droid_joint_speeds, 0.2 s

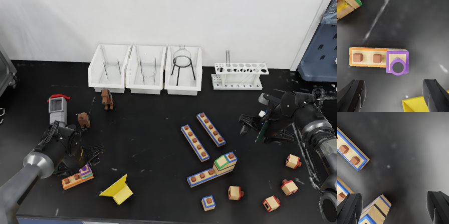R joints 4 117 -101 10 68 18, 453 -230 129, 23 16 -96, -24 -95 -22, 60. L joints -4 95 -65 10 56 -41, 333 306 101, 20 14 -97, 53 -85 -2, 55. Camera -1 24 766, 65 3 -76, 5 -100 0

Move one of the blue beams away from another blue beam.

[0.00, -0.02, 0.04, 0.00, -0.04, 0.00, 0.39, -0.01, 0.00, 0.00, 0.01, 0.00, -0.01, 0.44]
